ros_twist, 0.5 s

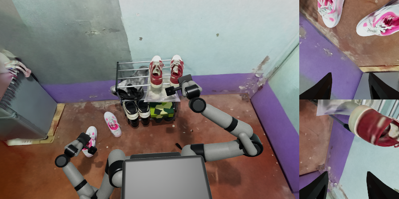R 408 -197 726, 60 -11 -79, 79 24 56, 45. L 273 443 390, 55 4 -83, -64 65 -40, 44. Camera -129 15 1448, 54 -1 -84, -6 -100 -2

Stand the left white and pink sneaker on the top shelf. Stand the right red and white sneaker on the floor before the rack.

right_twist: {linear: {x: 0.042, y: 0.025, z: 0.009}, angular: {x: 0.14, y: 0.07, z: -0.20}}
right_gripper: {position: 0.046}
left_twist: {linear: {x: -0.020, y: 0.050, z: -0.104}, angular: {x: -0.16, y: 0.10, z: 0.35}}
left_gripper: {position: 0.046}
